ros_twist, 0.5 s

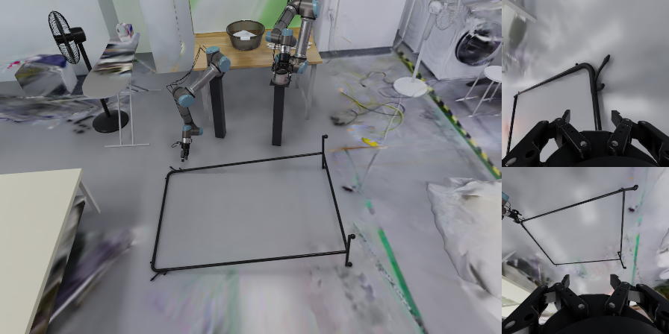R -463 -353 312, -57 0 -82, -1 -100 0, 88. L -537 469 -591, -55 0 -84, 84 3 -55, 88. Camera -2516 -607 1600, 67 16 -72, 22 -98 -1

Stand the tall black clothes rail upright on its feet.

right_twist: {linear: {x: 0.000, y: 0.000, z: 0.000}, angular: {x: 0.00, y: 0.00, z: 0.00}}
right_gripper: {position: 0.088}
left_twist: {linear: {x: 0.000, y: 0.001, z: -0.010}, angular: {x: 0.03, y: 0.02, z: 0.02}}
left_gripper: {position: 0.088}
